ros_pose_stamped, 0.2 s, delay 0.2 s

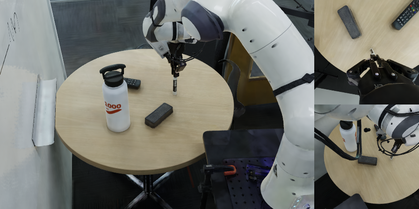R 603 262 113, 0 -1 -100, 92 39 0, 18. Camera -588 398 1010, 74 -4 -67, -6 -100 -1
pose: {position: {x: 0.6032, y: 0.2623, z: 0.1132}, orientation: {x: 0.554, y: 0.832, z: -0.004, w: 0.002}}
gripper: {position: 0.0176}

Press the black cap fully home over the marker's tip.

pose: {position: {x: 0.6042, y: 0.2626, z: 0.1133}, orientation: {x: 0.556, y: 0.831, z: -0.002, w: 0.001}}
gripper: {position: 0.0052}
